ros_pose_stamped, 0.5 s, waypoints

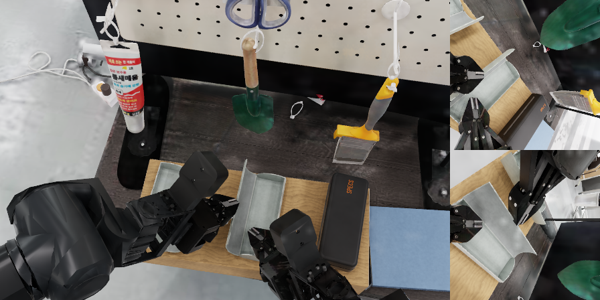R 496 1 83, 56 59 -58, 72 -69 0, 0. L 524 58 127, 55 -49 -67, -67 -74 0, 0. Camera 236 7 856, 47 9 -88, 18 -98 0
right_pose: {position: {x: 0.4961, y: 0.0009, z: 0.0827}, orientation: {x: -0.817, y: -0.351, z: -0.421, w: 0.178}}
right_gripper: {position: 0.0000}
left_pose: {position: {x: 0.5244, y: 0.0583, z: 0.1269}, orientation: {x: 0.854, y: -0.327, z: 0.377, w: 0.145}}
left_gripper: {position: 0.0000}

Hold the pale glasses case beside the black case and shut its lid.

right_pose: {position: {x: 0.4942, y: -0.0004, z: 0.0788}, orientation: {x: -0.820, y: -0.351, z: -0.416, w: 0.177}}
left_pose: {position: {x: 0.5245, y: 0.0321, z: 0.1272}, orientation: {x: 0.853, y: -0.328, z: 0.379, w: 0.146}}
